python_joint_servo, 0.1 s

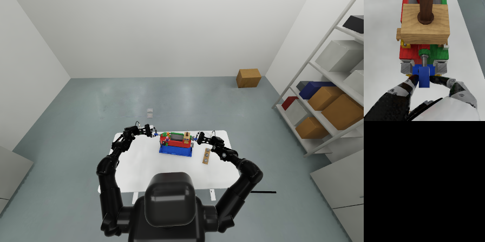R joints 103 -44 -28 85 -30 0 -13, 519 -185 213, 11 64 -76, 99 -16 1, 14, tips -1 129 191, -1 165 211, -15 121 160, -37 126 155, -59 132 151. L joints -84 25 -8 -41 58 -33 -1, 571 130 210, -10 -63 -77, 99 -15 0, 15, tips 6 110 200, 7 160 212, 18 115 159, 40 119 155, 62 123 151. Camera -51 -45 1141, 63 -3 -77, -3 -100 2
right.servo_j([1.805, -0.762, -0.488, 1.480, -0.525, -0.008, -0.220])
right.gripper.move(0.014)
right.move_thumb(-0.001, 0.129, 0.191)
right.move_index(-0.001, 0.165, 0.211)
right.move_middle(-0.015, 0.121, 0.160)
right.move_ring(-0.037, 0.126, 0.155)
right.move_little(-0.059, 0.132, 0.151)
left.servo_j([-1.470, 0.443, -0.145, -0.714, 1.020, -0.570, -0.012])
left.gripper.move(0.015)
left.move_thumb(0.006, 0.110, 0.200)
left.move_index(0.007, 0.160, 0.212)
left.move_middle(0.018, 0.115, 0.159)
left.move_ring(0.040, 0.119, 0.155)
left.move_little(0.062, 0.123, 0.151)

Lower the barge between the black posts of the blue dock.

right.servo_j([1.747, -0.736, -0.502, 1.473, -0.546, -0.061, -0.191])
right.gripper.move(0.000)
left.servo_j([-1.428, 0.420, -0.131, -0.696, 1.039, -0.534, -0.038])
left.gripper.move(0.000)
